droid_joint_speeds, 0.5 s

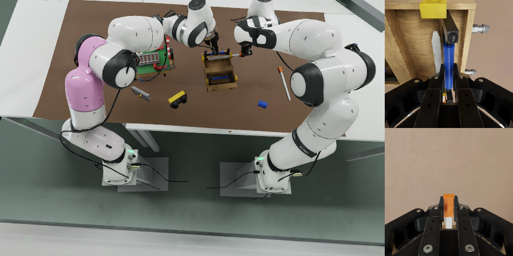R joints 17 12 0 -117 1 129 96, 553 -229 58, -1 -1 -100, -98 -20 1, 16. L joints -27 27 -20 -100 -4 142 -138, 540 -84 75, 7 -33 -94, 98 19 0, 13. Camera -195 18 1042, 30 1 -95, 5 -100 1

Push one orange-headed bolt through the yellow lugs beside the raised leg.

[0.02, 0.01, 0.01, 0.01, 0.00, 0.00, 0.04, 1.00, 0.00, 0.00, 0.00, 0.00, 0.00, 0.00, 0.00, 1.00]
